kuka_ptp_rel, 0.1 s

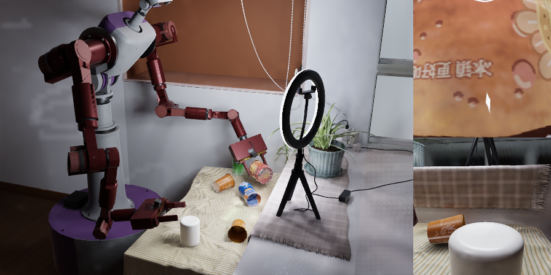R joints -28 65 130 58 -60 -119 -20, 399 -331 132, 97 10 21, 11 -99 0, 92. L joints 34 94 79 74 -23 -60 -111, 567 215 90, 54 -35 -77, -72 -66 -22, 84. Camera 1000 -1676 957, -32 88 -34, 94 34 0

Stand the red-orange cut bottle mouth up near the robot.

L: PTP_REL {A1 0.03, A2 0.01, A3 0.00, A4 0.89, A5 0.22, A6 -0.77, A7 -0.38}
L: GRIP(82.1)
